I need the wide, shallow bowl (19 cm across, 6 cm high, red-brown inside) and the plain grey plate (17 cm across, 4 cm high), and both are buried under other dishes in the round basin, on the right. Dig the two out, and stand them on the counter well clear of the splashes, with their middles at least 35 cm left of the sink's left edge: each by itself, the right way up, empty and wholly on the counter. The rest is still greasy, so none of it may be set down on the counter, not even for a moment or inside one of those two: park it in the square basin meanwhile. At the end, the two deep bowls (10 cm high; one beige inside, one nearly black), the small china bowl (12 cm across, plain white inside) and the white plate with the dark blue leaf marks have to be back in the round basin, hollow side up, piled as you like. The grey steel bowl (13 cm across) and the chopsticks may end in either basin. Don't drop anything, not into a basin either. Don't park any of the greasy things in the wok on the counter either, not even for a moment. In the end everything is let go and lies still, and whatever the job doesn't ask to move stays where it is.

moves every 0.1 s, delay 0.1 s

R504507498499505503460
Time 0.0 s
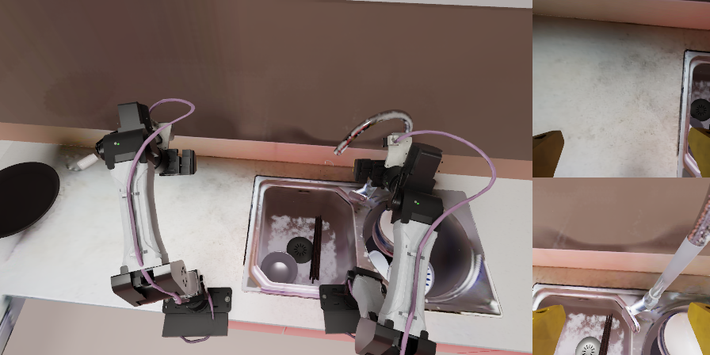C558 R573659364499555583600501501094 L436660361500589546600498504094

R507513497498509506460
R512522494498515510474
R515525494498519513494
R517525494499522515500
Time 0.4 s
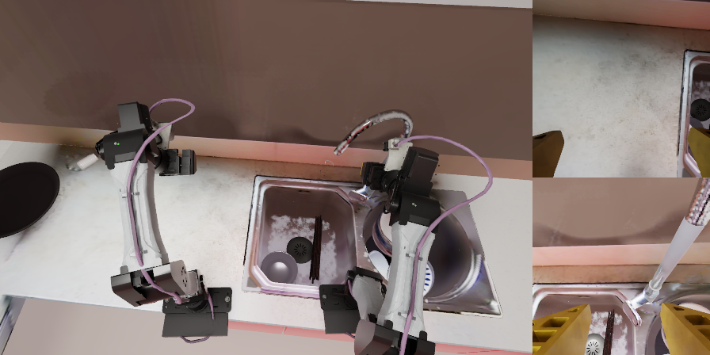C558 R574665363502559581600506494052 L436660361500589546600498504094

R519523495499524515500
R519523495500525515500
R520524494500525515500
R520525494500526515500
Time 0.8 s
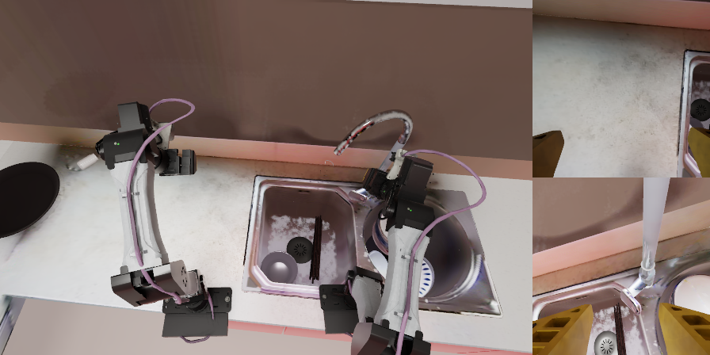C558 R579674360510564576594519472051 L436660361500589546600498504094

R520524494500526515500
R519525494500526515500
R519525494501526515500
R519526494500526514500
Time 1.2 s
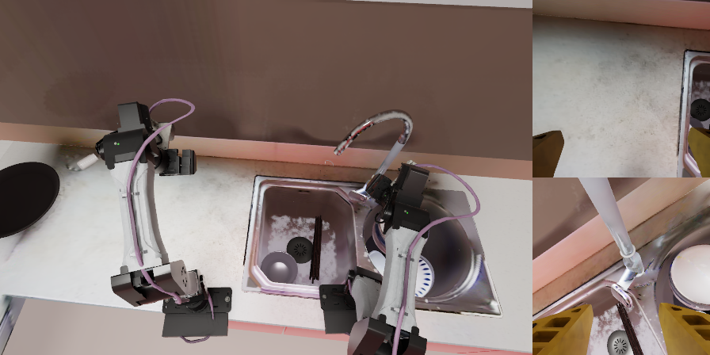C558 R584684358518569570580530449051 L436660361500589546600498504094

R518527494500526514500
R519527494500526514500
R519528493500526514500
R518528493500526514500
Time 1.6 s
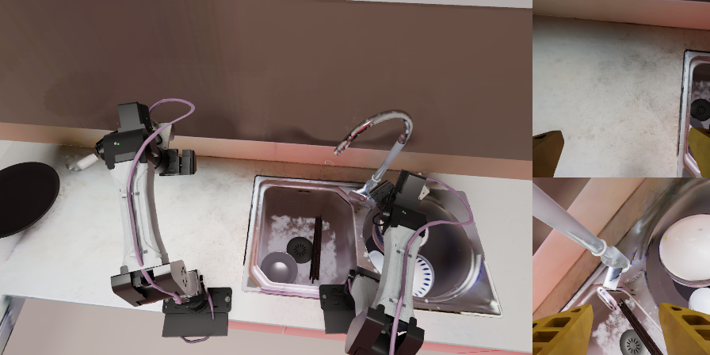C558 R588693355524575562561538430051 L436660361500589546600498504094

R517528493500526513500
R516528493499526513500
R517528493499526513500
R517529492499526513500
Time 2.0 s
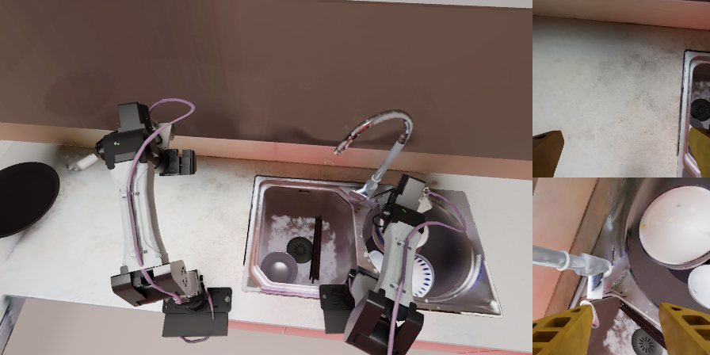C558 R593702353528580553536542417051 L436660361500589546600498504094

R516530491499526513500
R515530491499526512500
R515529492499526512500
R515529491499526512500
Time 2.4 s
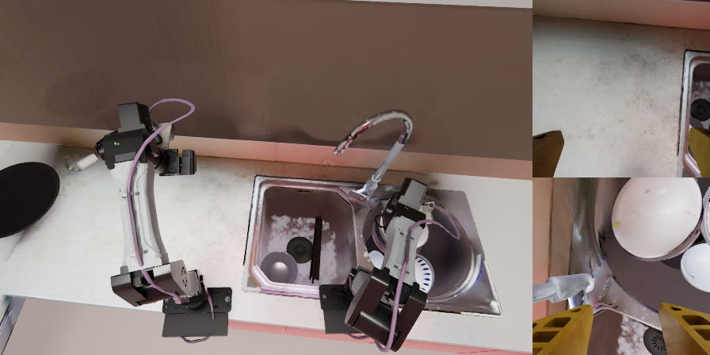C558 R597712350528586542508542410051 L436660361500589546600498504094

R514530490499526512500
R513530490499526512500
R512530490499526512500
R512530490498526512500
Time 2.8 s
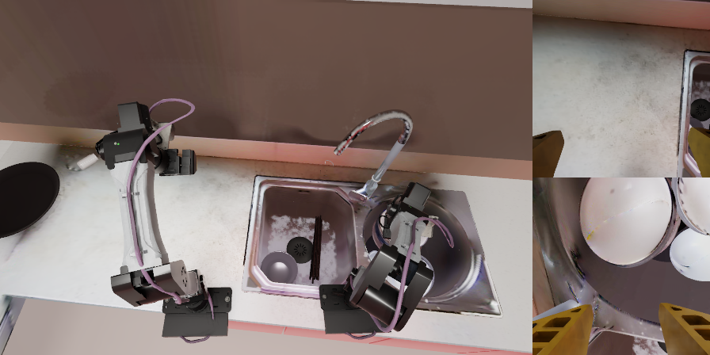C558 R601722347526591532480538410051 L436660361500589546600498504094

R510530490499525512500
R506522493499519509500
R504519494500516508500
R504517495500514507500
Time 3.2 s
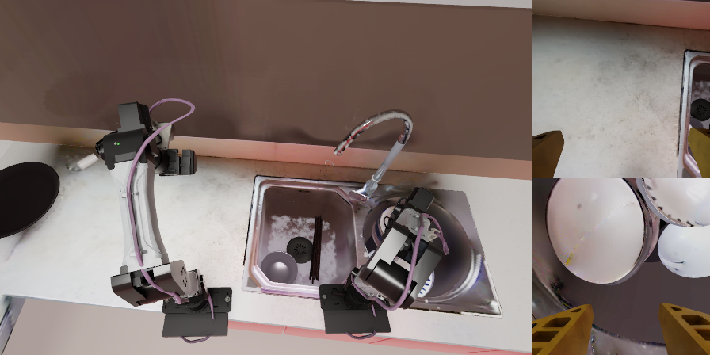C558 R605730345523594524456532416051 L436660361500589546600498504094

R504518493499514508500
R502517493498512507500
R500514494498510506500
R500511495499509505500
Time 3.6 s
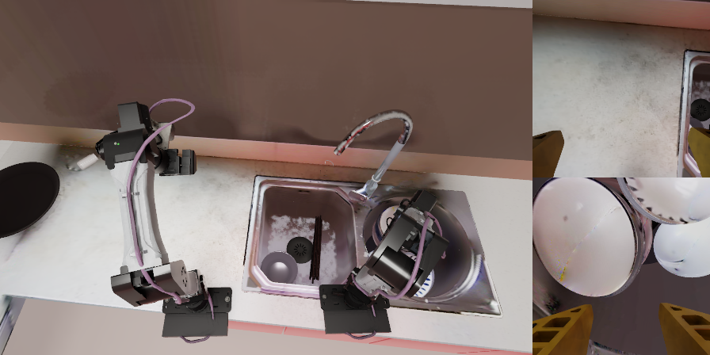C558 R606734344520596521444529422051 L436660361500589546600498504094

R500511495499508505500
R501511494499508506500
R500512494498508506500
R499509495498506505500
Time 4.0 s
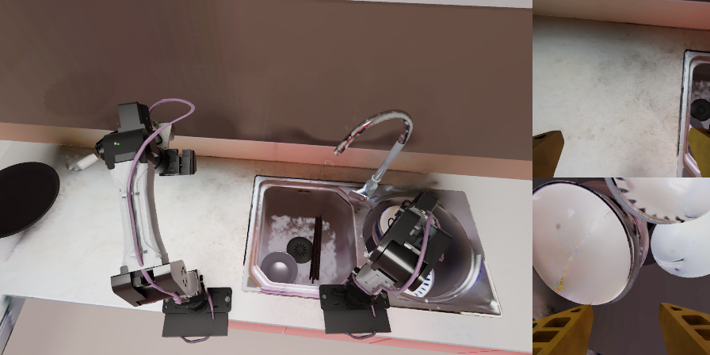C558 R607737343518596519437527427051 L436660361500589546600498504094

R498505497499504503500
R498502498499502502500
R498502498
R498502497
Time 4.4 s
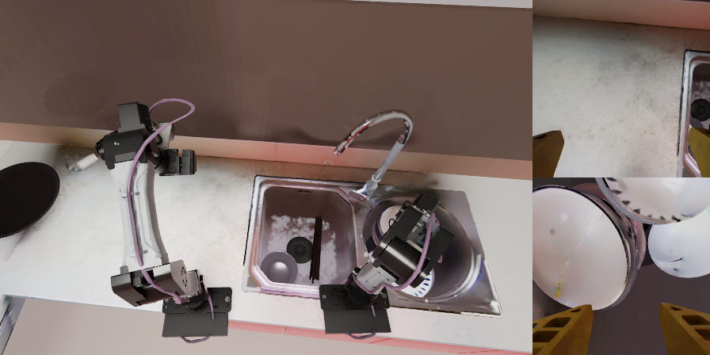C558 R607738343517597519435526429051 L436660361500589546600498504094

R498502497
R498502497
R498502497
R499501498
hold
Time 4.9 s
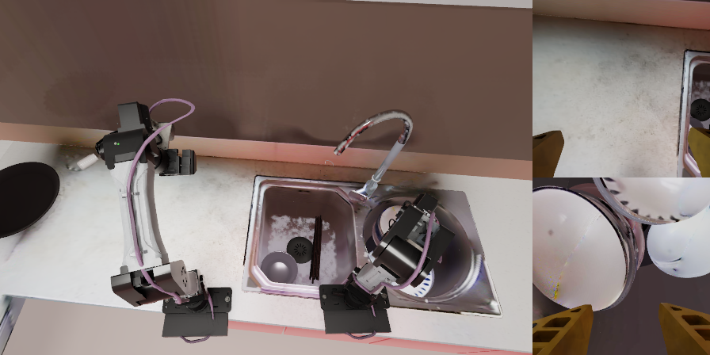C558 R607738343517597518434525429051 L436660361500589546600498504094

hold
hold
hold
R502514500
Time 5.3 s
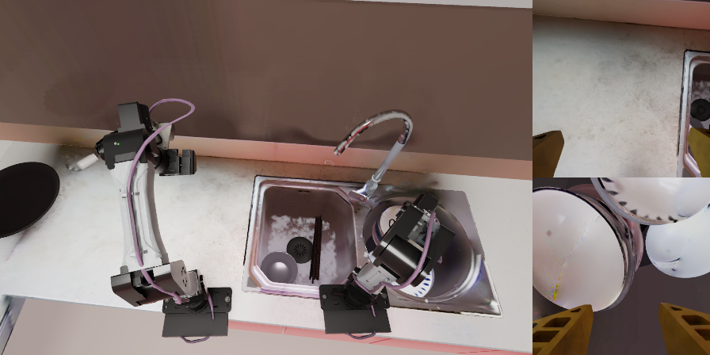C558 R607739342516597518434524429051 L436660361500589546600498504094

R505529499
R504527499
R505529501
R509527507503498497500
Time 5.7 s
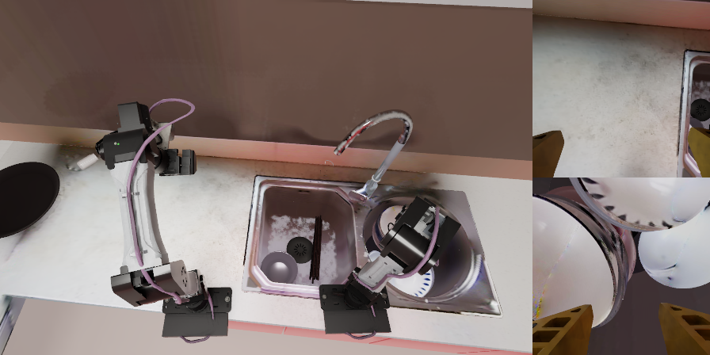C558 R607746341514598514432520430051 L436660361500589546600498504094

R508523507503498497500
R506521506502498497500
R506518507503498496500
R505515505502498497500
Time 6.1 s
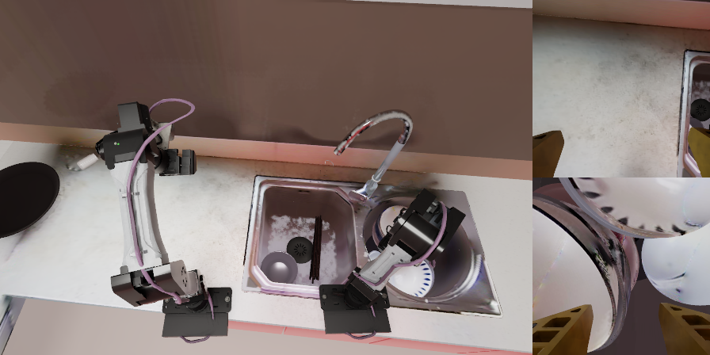C558 R609753342514598515432521430051 L436660361500589546600498504094

R504516503501498497500
R503514504502498497500
R503515503501498498500
R502511502
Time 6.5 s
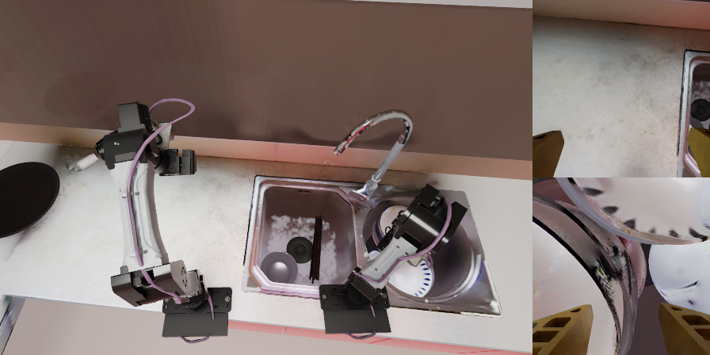C558 R610758344515598516432522430051 L436660361500589546600498504094

R502509502501498498500
R502507503501498498500
R502508503501498498500
R502509502
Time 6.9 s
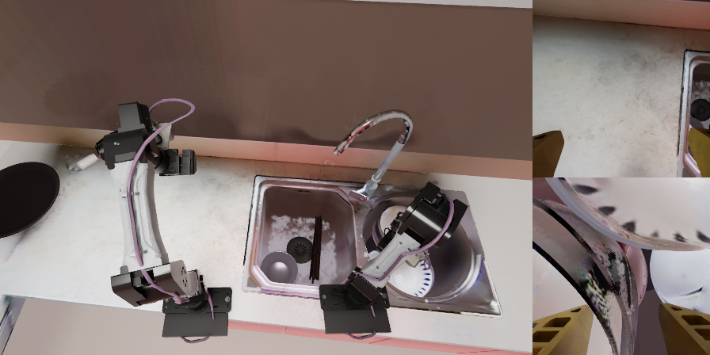C558 R611761344515598516432522430051 L436660361500589546600498504094

R503509503501498498500
R503507504501498498500
R503504504501498498500
R503501503501498498500
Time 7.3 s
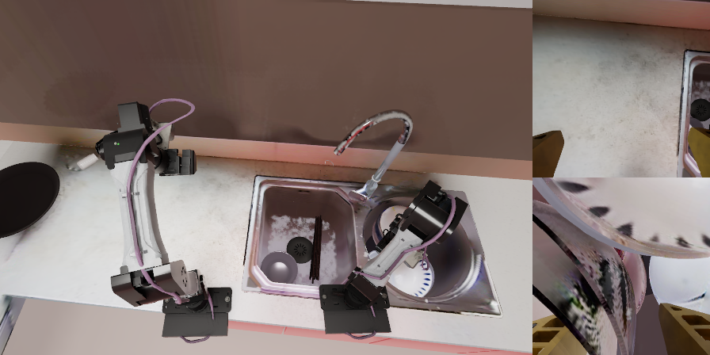C558 R611764344514598516432521430051 L436660361500589546600498504094

R502500502501498498500
hold
hold
hold
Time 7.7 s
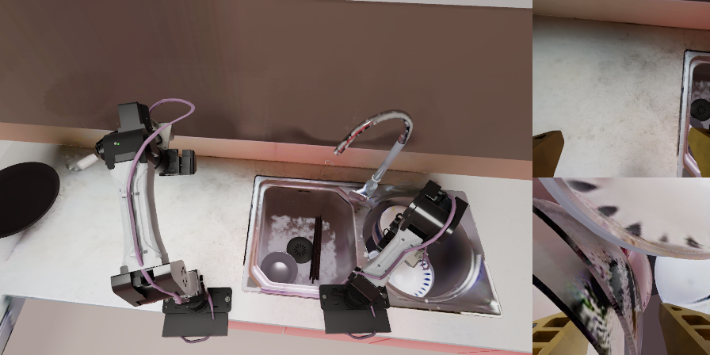C558 R612764345515597517432523430051 L436660361500589546600498504094

R498502499
R498502498
R497502497
R498501497
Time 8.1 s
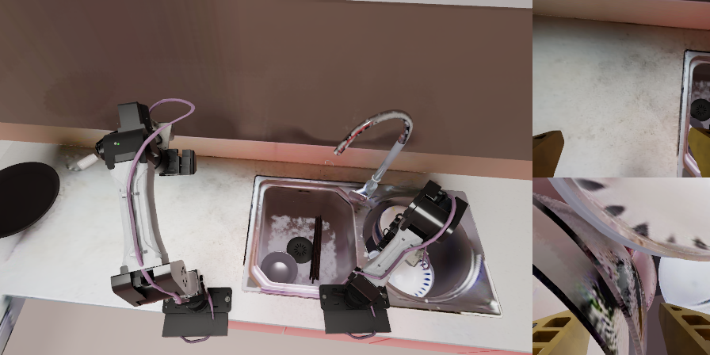C558 R612764345516597518433524430051 L436660361500589546600498504094

R498501499
hold
hold
R500500499500500500460
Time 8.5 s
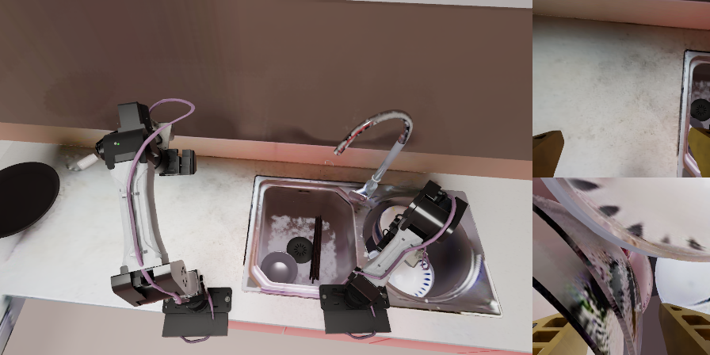C558 R611764345516597517433523429051 L436660361500589546600498504094

R500500499500500500460
R500500500500500500468
R502499502501500499484
R502499502500500499484
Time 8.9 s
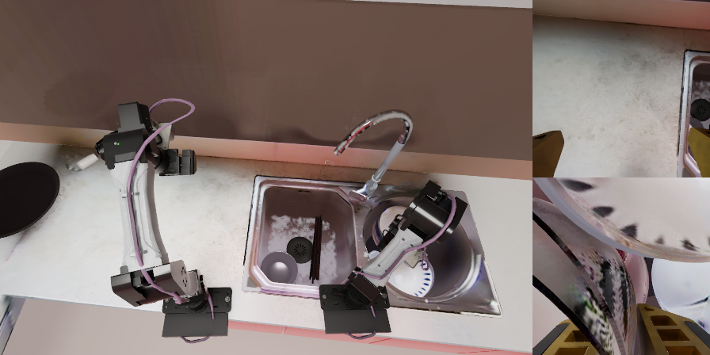C558 R611764344515597517433523429017 L436660361500589546600498504094

R502499502500500499484
R502491502
R502483501
R503475501
R504467503
R505463502
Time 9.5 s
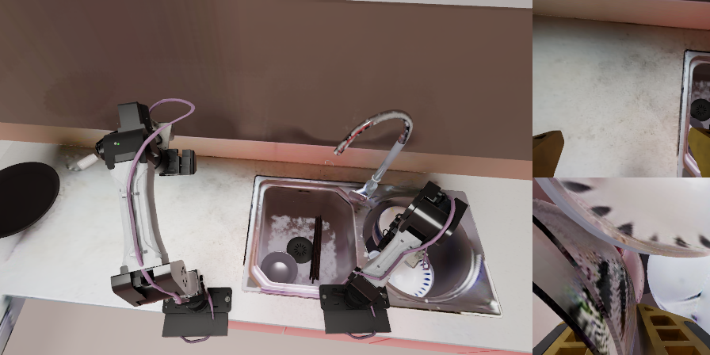C558 R609762343513598515434520428016 L436660361500589546600498504094

R510459502503502496490
R512449500504502494490
R513441498505502493490
R510430497505501492490
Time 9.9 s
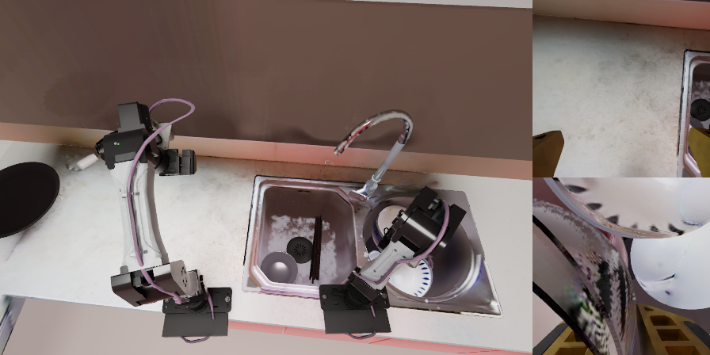C558 R606754340509599513434515427016 L436660361500589546600498504094

R507423497505499492490
R501417501506495492490
R499413505508493492490
R495411507509492492490
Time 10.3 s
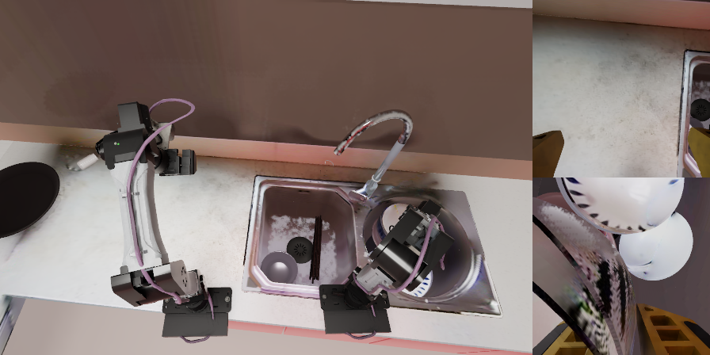C558 R603736334509599511434514426016 L436660361500589546600498504094

R490411507509491492490
R483412507509489493490
R478413507510487493490
R472415507511486493490
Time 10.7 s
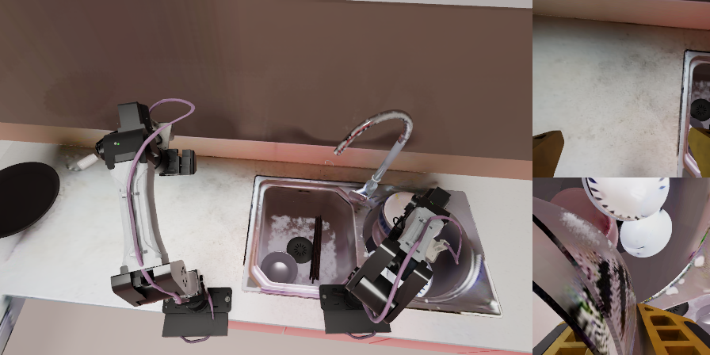C558 R598715332510599513441516421016 L436660361500589546600498504094

R468417507513485492490
R461422510515483492490
R456427511516481493490
R455442513516482495490
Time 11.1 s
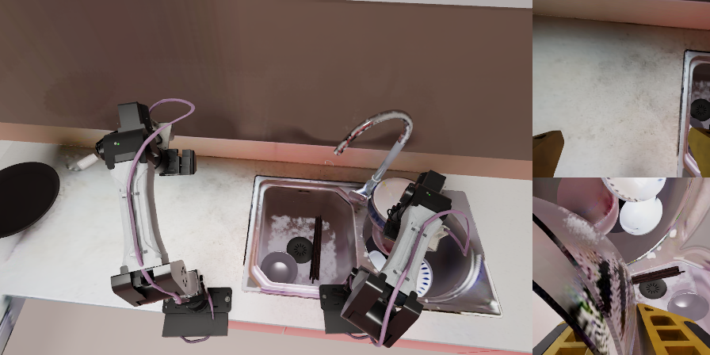C558 R586695332509598517458519411016 L436660361500589546600498504094

R458455514516484496490
R470466514516490497490
R473476517515492497490
R472480521515491497490
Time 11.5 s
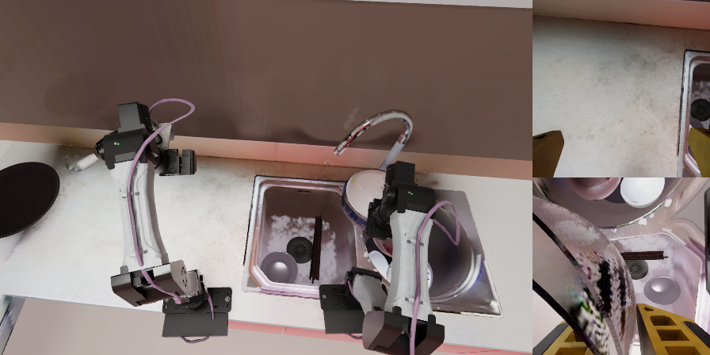C558 R571689331503598518480519404016 L436660361500589546600498504094

R478481524517493497490
R477491526516494500490
R478501528515496500490
R475510530514494500490
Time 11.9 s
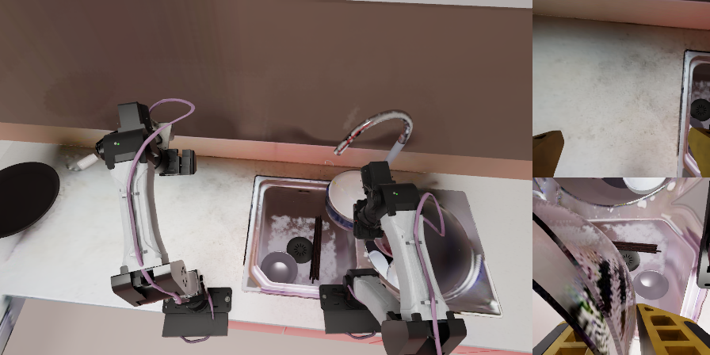C558 R562690331502599517494517402016 L436660361500589546600498504094

R480502531515496501490
R482503534516498502490
R481506537517498502490
R477515538516496502490
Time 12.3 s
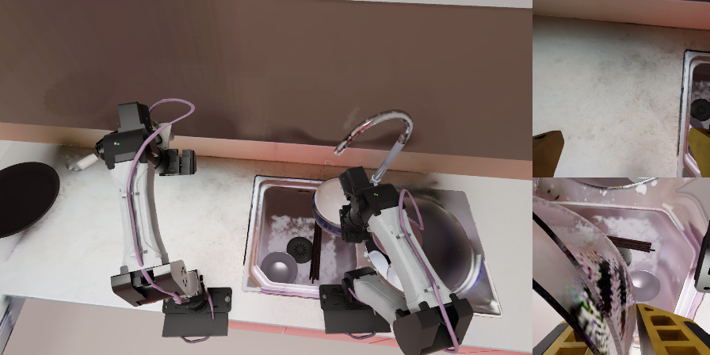C558 R556699331502599513503513401016 L436660361500589546600498504094

R480508534515497503490
R481508535516498503490
R480510537517498504490
R476517538517496504490
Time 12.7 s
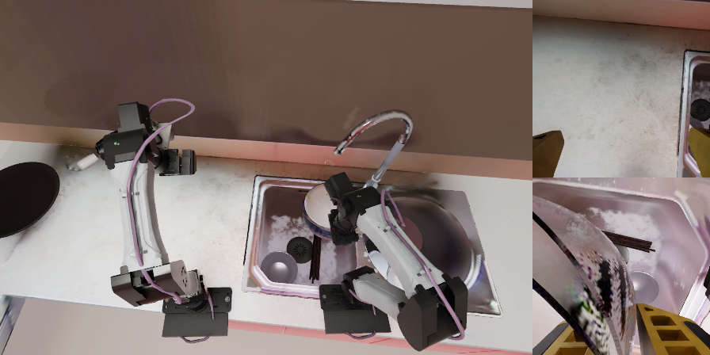C558 R551709333502599510511510401016 L436660361500589546600498504094

R480509536516497504490
R479509536516497505490
R477511538517497505490
R473518539517496505490
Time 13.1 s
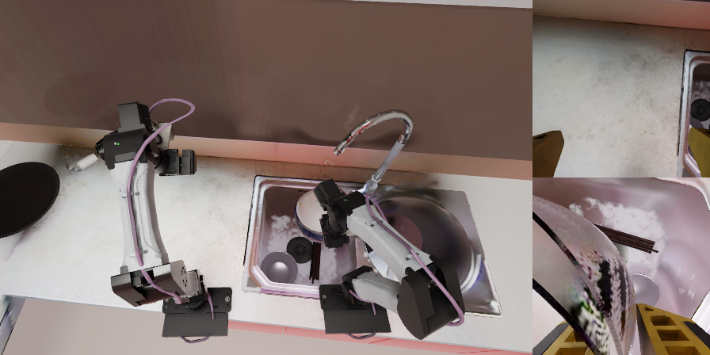C558 R547719334501600509517509402016 L436660361500589546600498504094

R476510536516497505490
R476510537517498506490
R476509539518498506490
R474512539517497506490
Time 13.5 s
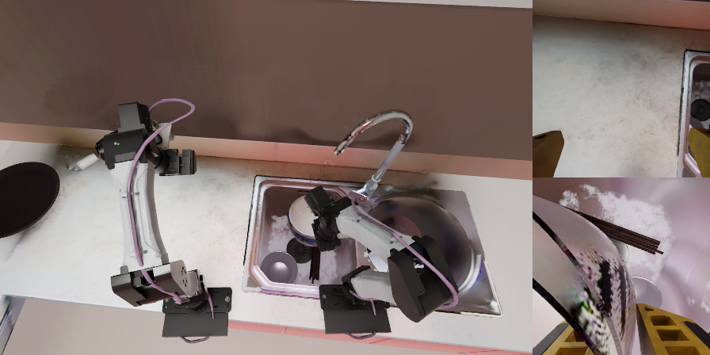C558 R543729335501600508523508403016 L436660361500589546600498504094

R476509537516498506490
R480499535516499506490
R480495535517500507490
R480494535517499507490
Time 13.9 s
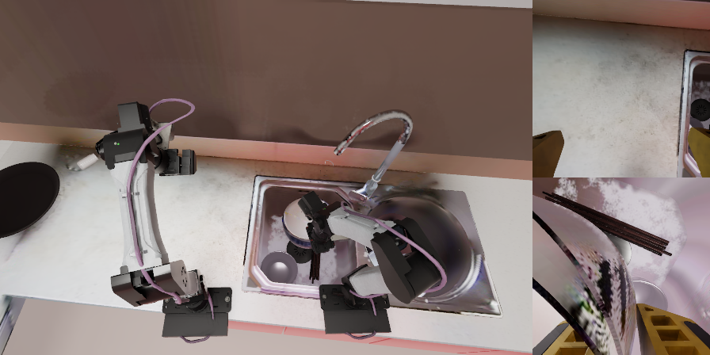C558 R540737337501600509526508404016 L436660361500589546600498504094

R481496533516499506490
R483495530514499505490
R483494529514500505490
R483493530514500506490
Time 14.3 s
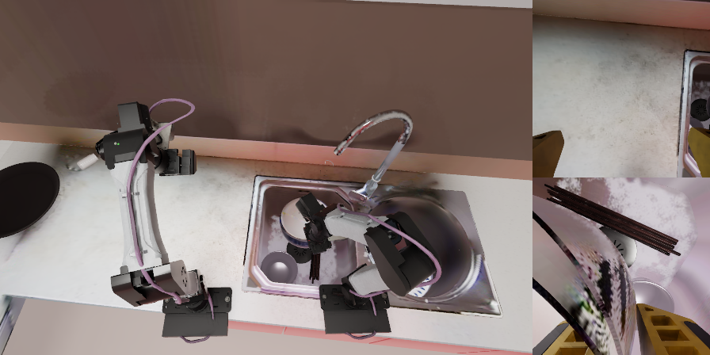C558 R538741338499599511528510405016 L436660361500589546600498504094

R483493530514500506490
R483493530514500506490
R484490530514500506490
R485488529514500506490
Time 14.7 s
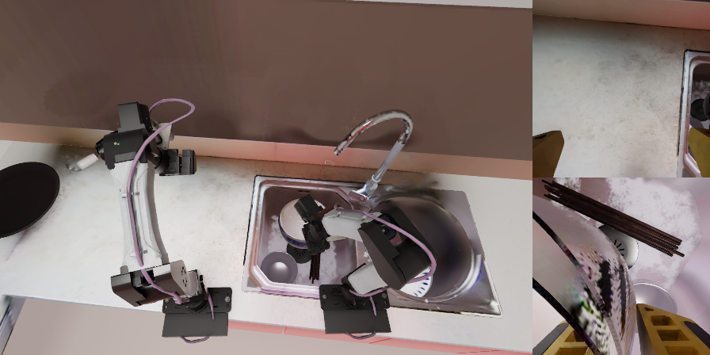C558 R538743338499599511529511405016 L436660361500589546600498504094

R485486528514500505490
R486485528513500505490
R486485527513500505490
R487485527513501505490
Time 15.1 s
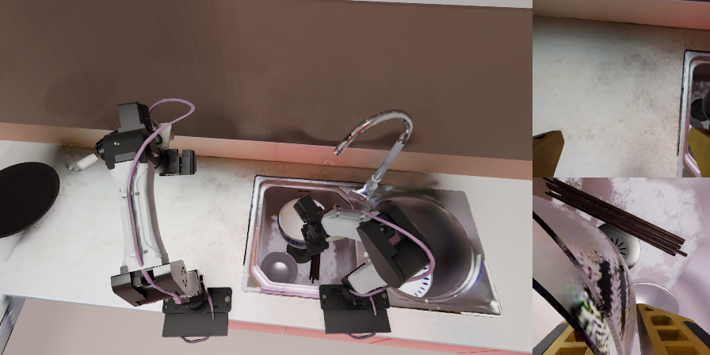C558 R537744339499599512529512405016 L436660361500589546600498504094

R487485526512501505490
R489486524511501504490
R491487521510501503490
R493489517508501503490
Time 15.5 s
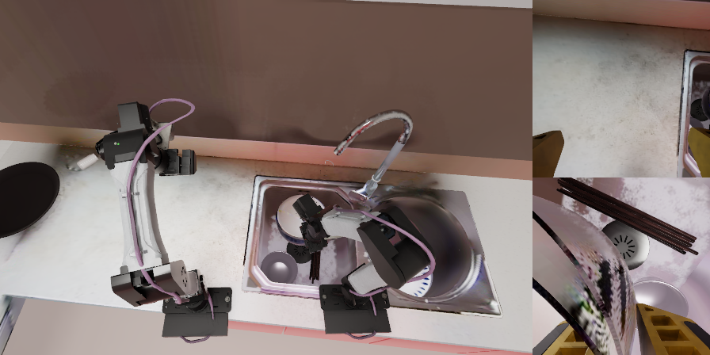C558 R535742342496599517529517406016 L436660361500589546600498504094

R495493511505501502490
R498496506
R500499501
hold
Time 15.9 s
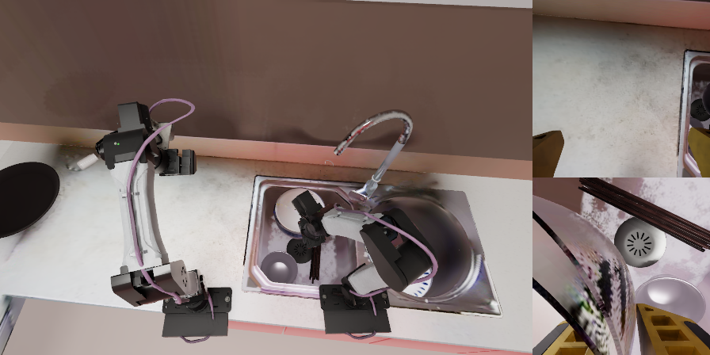C558 R533740346494597522528523407016 L436660361500589546600498504094

hold
R501510500502499499490
R501519501504499498490
R501532502506498497490
R502542500506498496490
R504546498506498496490
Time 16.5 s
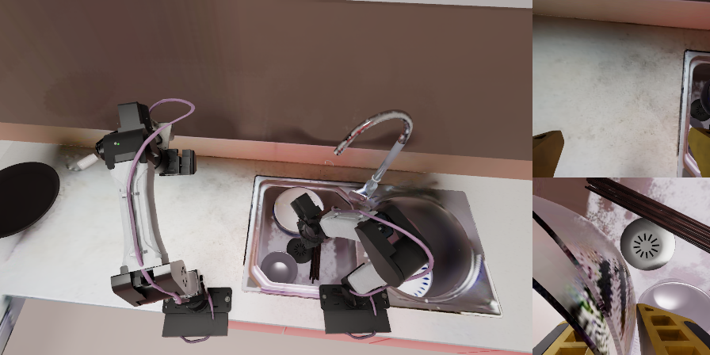C558 R533744347494596527529527408016 L436660361500589546600498504094

R504543500508498496490
R502539505510498498490
R500535509511499499490
R500524509510499500490
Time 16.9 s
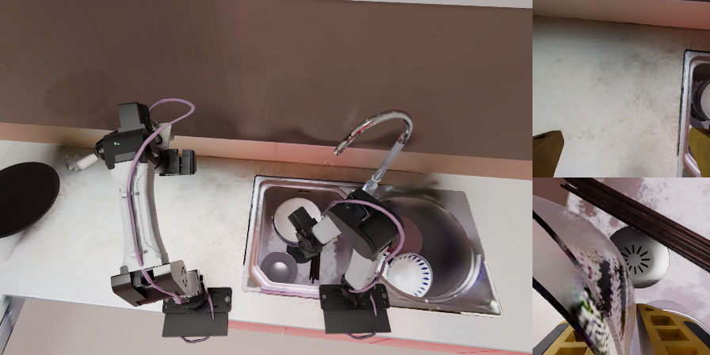C558 R534758345498596529533528410016 L436660361500589546600498504094

R501519507509500500490
R503517504507500499490
R505519501505500498490
R508518496503500498490
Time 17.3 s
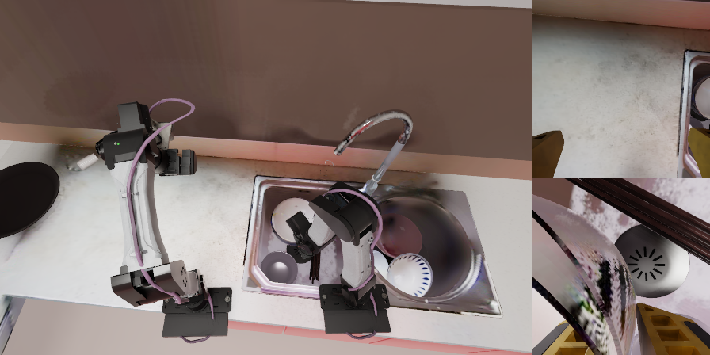C558 R532764348496594535533534412016 L436660361500589546600498504094

R508515495502500498490
R508512496502500498490
R508512496502500498490
R508512495502500497490
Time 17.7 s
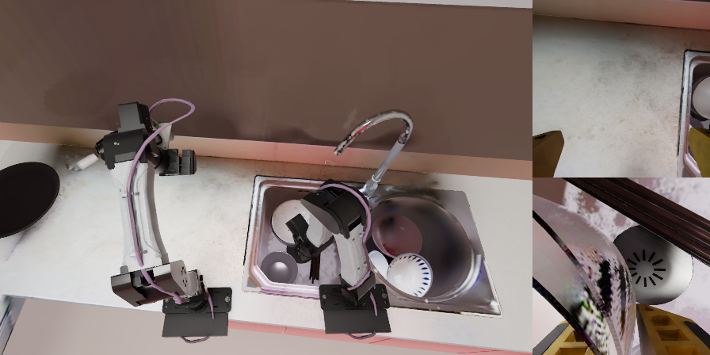C558 R532768348496593536533535412016 L436660361500589546600498504094

R509513494501500497490
R509512495501500497490
R508509495
R509508493
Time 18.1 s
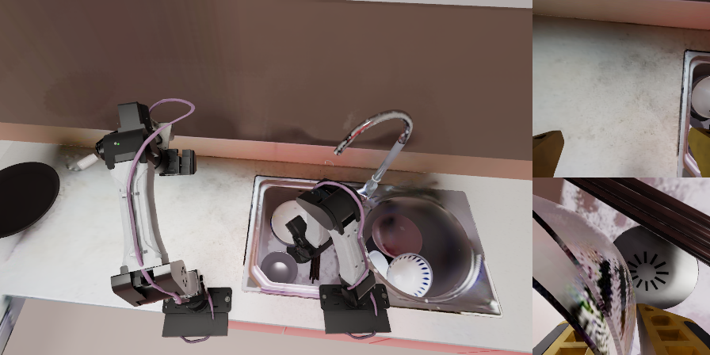C558 R531770349495593537533537413016 L436660361500589546600498504094

R511507490499500497490
R511507489499500497490
R511507489499500497490
R511507489499500497490
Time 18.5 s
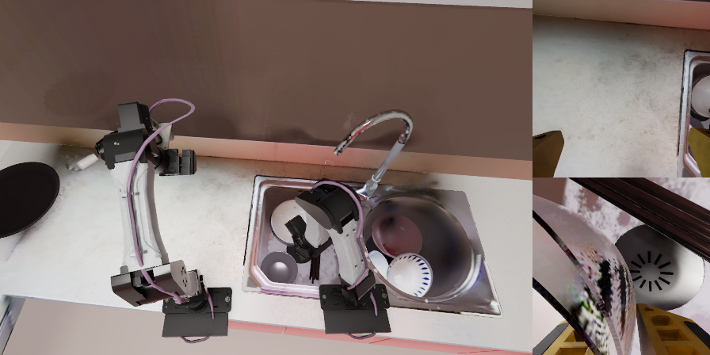C558 R531771349495592538533538413016 L436660361500589546600498504094

R511506489498500496490
R511505489497500496490
R510505490497500496490
R508505490497500497490
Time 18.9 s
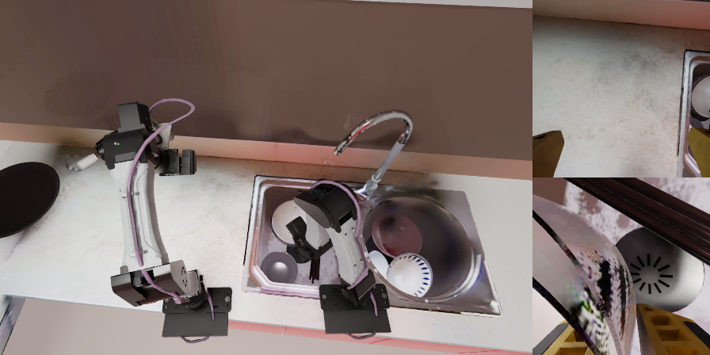C558 R532771349495592540533539414016 L436660361500589546600498504094

R507504491497500497490
R507504492496500497490
R507504492496500497490
R507504492496500497490
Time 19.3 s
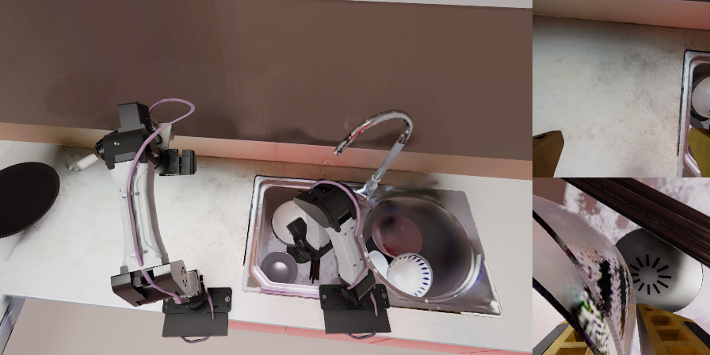C558 R532771349495591540533539414016 L436660361500589546600498504094

R506504492496500497490
R506504492496500497490
R506504492497500497490
R506504493497500497490
R506503494497500497490
R505503494497500497490
R505503494497500497490
R505503494497500498490
R505503494497500498490
R505503494497500498490
R504503494497500498490
R504503494497500498490
R504503494498500498490
R504503494
R504503495
